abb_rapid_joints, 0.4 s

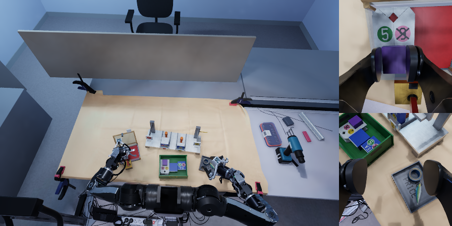R joints -33 69 4 114 51 24 -10, 245 -214 166, 57 63 -52, 74 -67 0, 75. L joints -20 -53 30 92 -54 38 65, 313 322 47, 35 13 -93, 32 -95 -1, 31. Camera -143 1 1255, 55 2 -83, 5 -100 1
T_ROB_R: MoveAbsJ [-33.0,68.8,4.3,114.4,51.1,24.1,-9.8], vmax, fine, tool0;
T_ROB_R: g_MoveTo 75.0;
T_ROB_L: MoveAbsJ [-19.6,-53.3,30.3,92.3,-54.1,37.6,64.8], vmax, fine, tool0;
T_ROB_L: g_MoveTo 31.3;

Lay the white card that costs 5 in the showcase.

T_ROB_R: g_MoveTo 76.1;
T_ROB_L: MoveAbsJ [-17.7,-51.6,29.9,90.9,-53.5,37.3,63.2], vmax, fine, tool0;
T_ROB_L: g_MoveTo 20.4;
